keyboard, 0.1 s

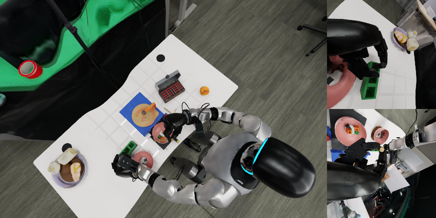R 31 728 34, -27 56 -78, -77 -61 -16, 11, tips -8 78 126, 2 99 123, -44 51 62. L -227 856 -40, -30 47 83, 94 -1 35, 27, tips -15 -69 126, -14 -105 125, -52 -48 59. Camera 950, 0 97 24, 100 0 0

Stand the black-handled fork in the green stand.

R> x11 L> d2 r6 s12 z6
